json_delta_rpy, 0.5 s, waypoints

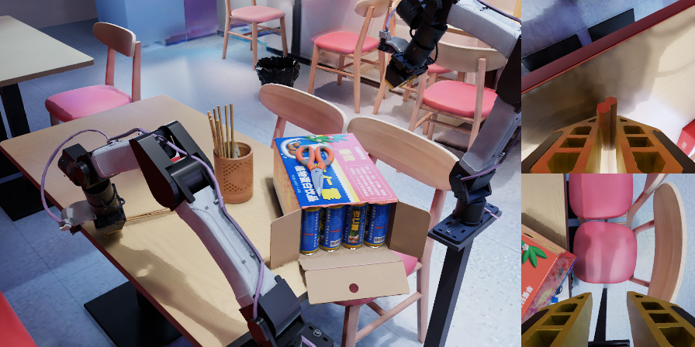R 274 -356 263, 44 -2 -90, -2 -100 1, 30. L 547 334 17, 38 -26 -89, 86 -26 45, 9. Camera -406 728 729, 64 -58 -51, -67 -74 0

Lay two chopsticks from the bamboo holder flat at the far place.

{"right": {"position": {"x": 0.0, "y": 0.4, "z": -0.7}, "rotation": {"roll": 0.3, "pitch": 0.1, "yaw": 0.0}, "grip": 0.31}, "left": {"position": {"x": 0.7, "y": 0.5, "z": 1.0}, "rotation": {"roll": 0.2, "pitch": -0.5, "yaw": -0.3}, "grip": 0.28}}
